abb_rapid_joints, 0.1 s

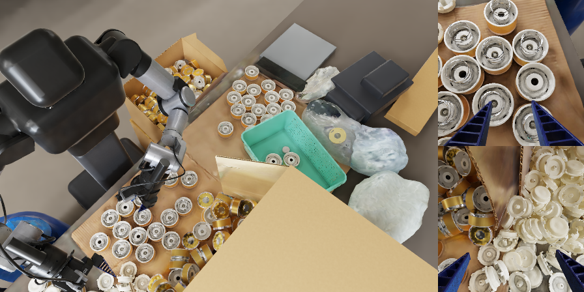R joints 2 -49 -13 -126 -50 61 -85, 434 -330 213, 77 19 -61, 25 -97 1, 103. L joints -36 24 -40 -104 62 79 133, 258 -76 94, -16 -61 -78, -98 21 3, 50. Camera 732 -133 1288, -30 34 -89, 75 66 0
T_ROB_R: MoveAbsJ [1.7,-48.5,-13.0,-126.2,-50.4,61.3,-85.3], vmax, fine, tool0;
T_ROB_R: g_MoveTo 103.4;
T_ROB_L: MoveAbsJ [-36.0,23.8,-40.4,-104.3,61.6,78.7,132.8], vmax, fine, tool0;
T_ROB_L: g_MoveTo 50.3;

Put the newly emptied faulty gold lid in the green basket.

T_ROB_L: MoveAbsJ [-42.8,18.6,-47.8,-99.0,59.8,78.5,134.3], vmax, fine, tool0;
T_ROB_L: g_MoveTo 50.8;
